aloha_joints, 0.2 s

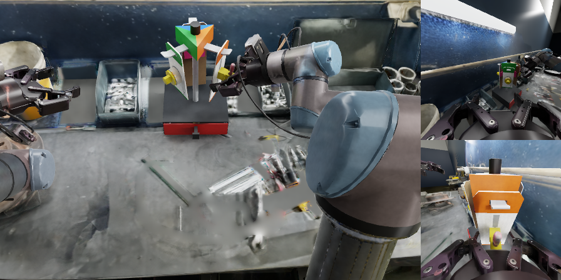R joints 83 -62 103 -159 -40 124, 701 -62 176, 39 71 -58, 88 -47 2, 70. L joints 91 -78 127 -203 -129 -162, 579 286 285, 71 -61 -35, -65 -76 0, 87. Camera 5 3 847, 59 -4 -81, -3 -100 3
[1.591, -1.358, 2.210, -3.537, -2.249, -2.829, 0.99, 1.445, -1.078, 1.801, -2.776, -0.706, 2.160, 0.80]

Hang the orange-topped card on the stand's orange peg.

[1.591, -1.358, 2.210, -3.537, -2.249, -2.829, 1.00, 1.448, -1.065, 1.799, -2.802, -0.695, 2.174, 0.68]
